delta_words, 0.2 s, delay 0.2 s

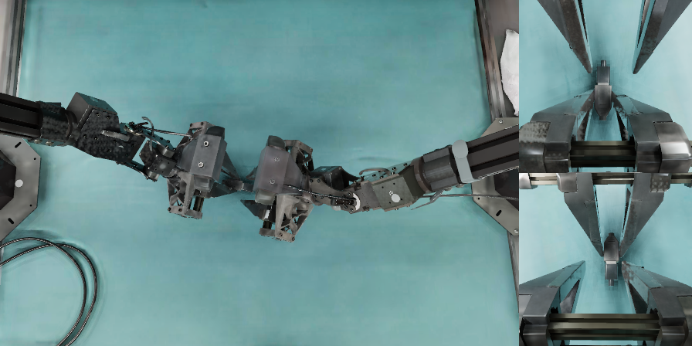R -7 747 133, -72 68 15, 22 1 98, 36. L -41 771 149, 69 71 -15, -21 0 -98, 16. Camera 794, 1 98 21, 100 -1 0

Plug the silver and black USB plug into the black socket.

R right 4 down 5 away 1 tipright 1 open 1 L left 7 down 4 near 3 cw 1 tipleft 1 close 16
